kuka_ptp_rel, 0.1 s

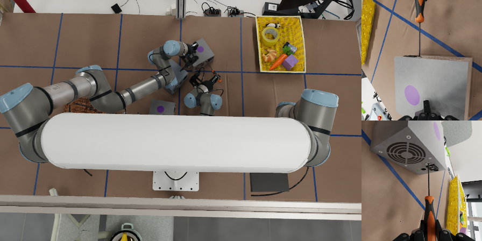R joints 20 -53 87 -112 50 42, 527 -237 67, 66 -56 -50, 28 -44 85, 24. L joints -38 -159 -36 -150 -102 72, 685 -96 100, 39 -43 -81, -43 70 -57, 0. Camera -147 -9 1627, 25 -1 -97, 1 -100 1

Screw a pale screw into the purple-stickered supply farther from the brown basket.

R: PTP_REL {A1 0.34, A2 0.30, A3 -0.37, A4 0.47, A5 0.54, A6 -0.09}
R: GRIP(0.0)
L: GRIP(0.1)
